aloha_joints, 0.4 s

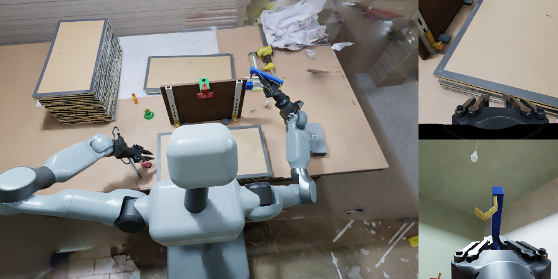R joints 132 -45 -143 83 74 10 -62, 551 -319 410, 44 64 63, 78 -62 8, 12. L joints 79 27 -21 -119 -63 5 36, 344 226 87, 15 -60 -79, -97 -25 0, 27. Camera -193 -37 1215, 47 -3 -88, -9 -100 -1
[1.373, 0.465, -0.375, -2.077, -1.093, 0.083, 0.624, 0.30, 2.302, -0.778, -2.490, 1.440, 1.285, 0.183, -1.086, 0.13]

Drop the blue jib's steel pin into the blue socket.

[1.372, 0.465, -0.375, -2.076, -1.092, 0.083, 0.625, 0.30, 2.284, -0.794, -2.487, 1.438, 1.296, 0.182, -1.078, 0.00]
